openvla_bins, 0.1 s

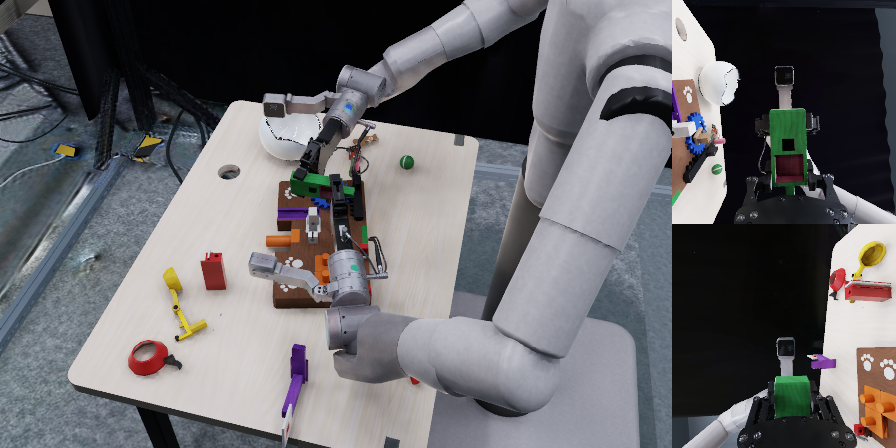R -57 -74 1158, -43 74 -53, -2 57 82, 40. L -2 -56 1146, -12 -82 57, 2 -57 -82, 40. Camera 984, 0 -69 -72

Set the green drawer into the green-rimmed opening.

128 128 128 128 127 128 189 128 128 128 128 128 128 0
